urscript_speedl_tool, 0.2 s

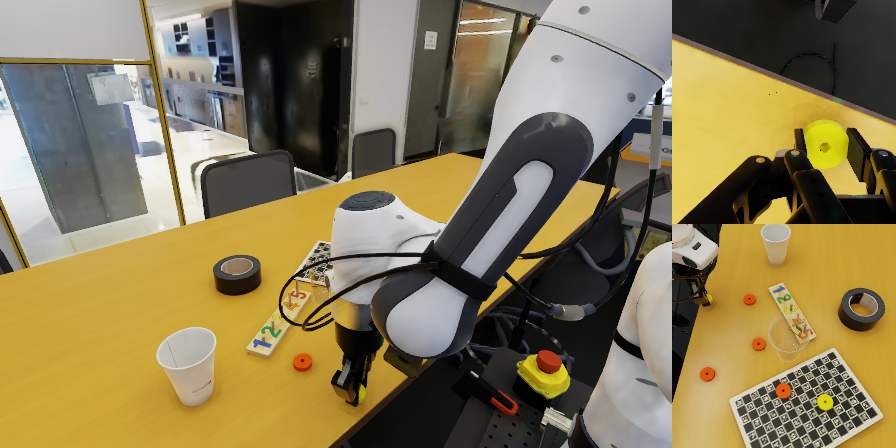R 47 495 393, 1 100 0, -46 1 -89, 35. Camera 527, 1 43 90, 100 -2 0

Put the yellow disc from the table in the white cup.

speedl(in_tool([-0.103, 0.042, -0.099, 0.00, 0.00, 0.00]), a=5)
rq_move(197)
